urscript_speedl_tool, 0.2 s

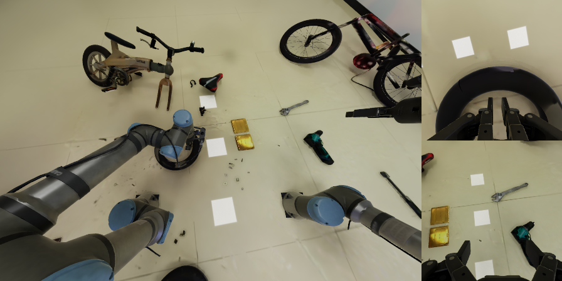R 600 386 272, 1 87 48, 100 -2 1, 87. L -107 713 259, 0 100 0, -8 -1 -100, 17. Camera 807, 3 93 37, 100 -3 0

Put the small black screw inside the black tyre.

speedl(in_tool([0.000, 0.000, 0.000, 0.00, 0.00, 0.00]), a=5) # right
rq_move(0) # right
speedl(in_tool([0.264, 0.090, 0.002, 0.00, 0.00, 0.05]), a=5) # left
rq_move(207) # left
